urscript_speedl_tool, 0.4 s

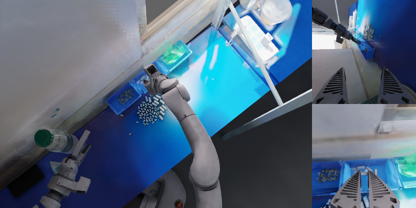R -37 1350 418, -30 87 40, 80 0 60, 24. L -282 1243 125, 35 37 86, -16 93 -33, 119. Camera 1393, 0 98 22, 100 0 0

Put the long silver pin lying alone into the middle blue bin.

speedl(in_tool([0.000, 0.002, -0.003, 0.00, 0.00, 0.00]), a=5) # right
rq_move(216) # right
speedl(in_tool([0.000, 0.000, 0.000, 0.00, 0.00, 0.00]), a=5) # left
rq_move(2) # left
